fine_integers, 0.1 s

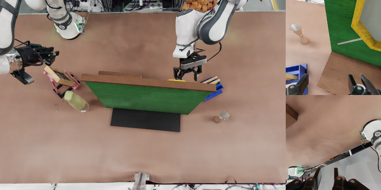R 426 -383 395, -64 35 -68, -57 -81 13, 26. L 496 259 199, 57 18 -80, 25 -97 -4, 75. Camera 870 30 1042, -34 -1 -94, 0 100 -2
42634,-38313,39502,-26163,9158,11920,2576,49565,25946,19937,-28573,-3492,-9309,7522

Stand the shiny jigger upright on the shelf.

42628,-38309,39523,-26161,9160,11919,2579,50585,29573,20665,-28427,-4411,-9352,7553
